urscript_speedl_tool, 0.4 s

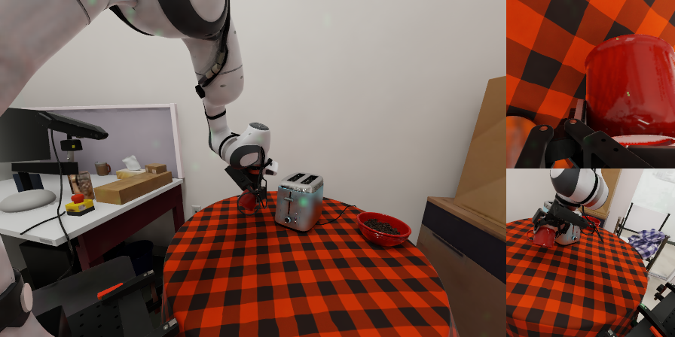R -7 319 750, -8 91 40, -55 -37 75, 85. Camera 422, 0 25 97, 100 1 0

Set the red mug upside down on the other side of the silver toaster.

speedl(in_tool([-0.069, 0.057, 0.030, 0.07, -0.33, -0.64]), a=5)
rq_move(127)
